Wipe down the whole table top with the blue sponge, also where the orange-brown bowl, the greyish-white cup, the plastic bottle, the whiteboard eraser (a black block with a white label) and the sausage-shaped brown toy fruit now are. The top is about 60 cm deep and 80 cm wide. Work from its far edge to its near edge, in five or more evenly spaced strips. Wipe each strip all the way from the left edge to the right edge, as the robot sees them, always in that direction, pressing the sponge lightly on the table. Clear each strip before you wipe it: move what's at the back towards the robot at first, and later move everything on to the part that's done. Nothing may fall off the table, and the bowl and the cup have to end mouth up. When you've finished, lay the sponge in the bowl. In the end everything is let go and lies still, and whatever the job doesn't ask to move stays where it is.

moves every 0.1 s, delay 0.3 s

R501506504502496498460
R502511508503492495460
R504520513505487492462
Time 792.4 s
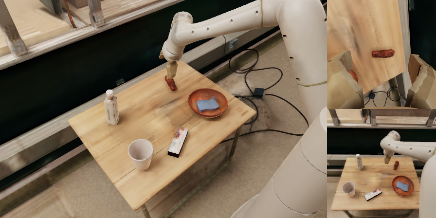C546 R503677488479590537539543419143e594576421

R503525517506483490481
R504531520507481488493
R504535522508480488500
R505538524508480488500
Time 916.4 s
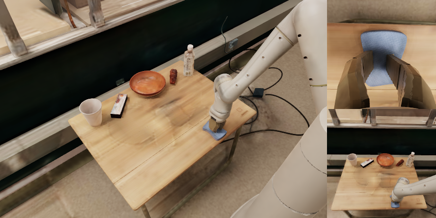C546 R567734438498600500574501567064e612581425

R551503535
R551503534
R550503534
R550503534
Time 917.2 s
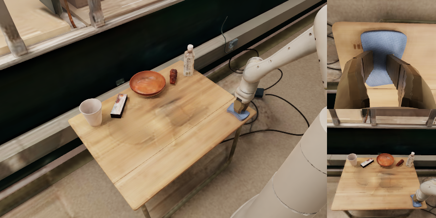C546 R605734470499600501575501567064e635585425

R512484505
R505472502
R501478502
R499491502
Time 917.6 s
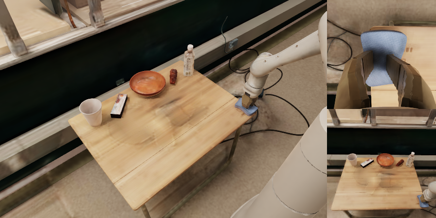C546 R614732475500600499575501566064e640586424

R500498499
hold
hold
hold
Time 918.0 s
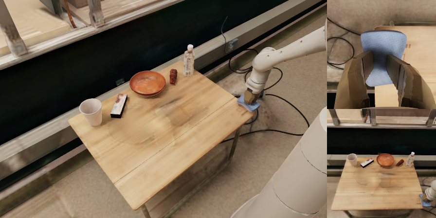C546 R614727476499600500576500565064e641584421

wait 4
R488496503501500501490
R475492507
R456487513503500502490
R444483517504499503490
R437480518504498503490
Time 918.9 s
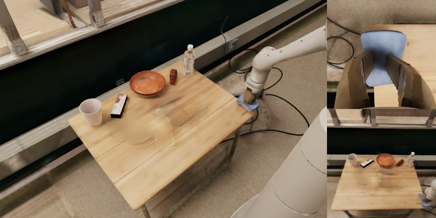C546 R612726477499600501576500565064e640583421

R435480519504499503490
R432479519504499504490
R432479518504499504490
R433479518504499503490
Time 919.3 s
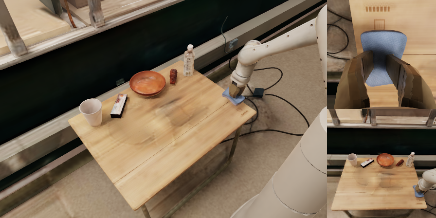C546 R591719483495600505576500565064e631582423

R433480518504499503490
R433481519504499503490
R434482518504500503490
R434483517504500503490
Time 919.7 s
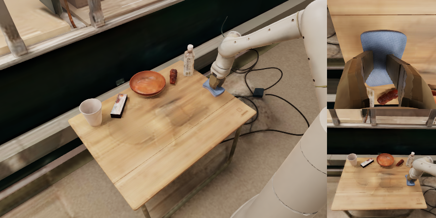C546 R565710491490599511576500565064e619582426

R435484517503499503490
R434488518503499503490
R433492518504499503490
R432500517504499503490
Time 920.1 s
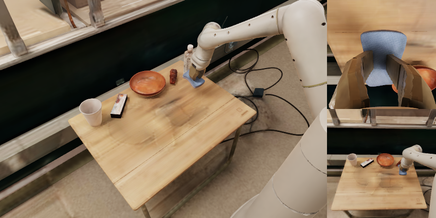C546 R538702498486598516576500565064e605585429

R432505517504500503490
R433514516503500502490
R433520516504499502490
R439529513503499502490
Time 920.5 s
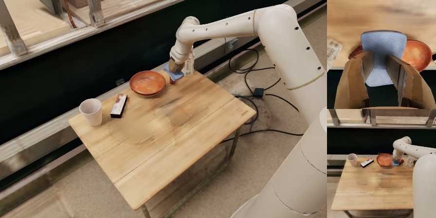C546 R512698506481596522576501565064e588592433

R445533512503500502490
R464536507
R479536502
R492535502
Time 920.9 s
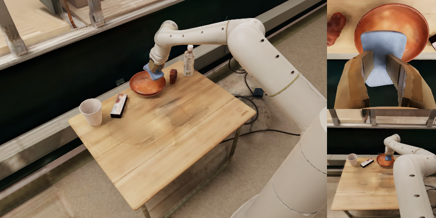C546 R486704514477594527576500565064e569606435

R497536501
R500530500
R500522500
R499510500501500501529
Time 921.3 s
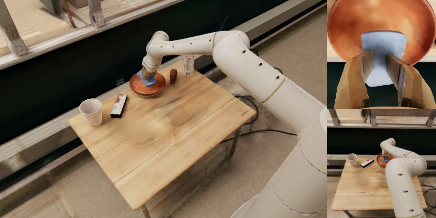C546 R479718515476593527576500565064e561618437

R498504500501500501529
R499501499500500500522
hold
hold
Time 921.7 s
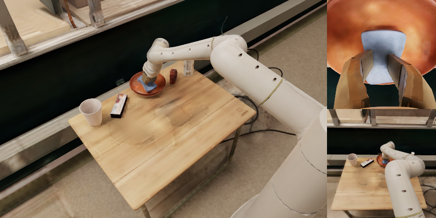C546 R479725515476593528576500566087e560622437

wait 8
R501487500
R501474500
R500458500
R502452499
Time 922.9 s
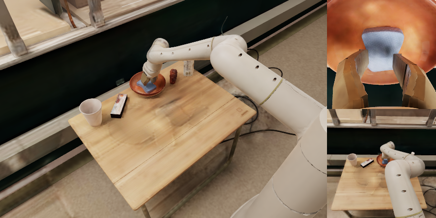C546 R479724515476593528576500565090e560621437

R508457492
R514466484
R520464478
R523457476
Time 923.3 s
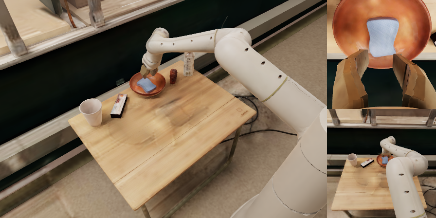C546 R479710514476593528576500565090e563613435

R519461480
R515468485
R508483492
R504492499
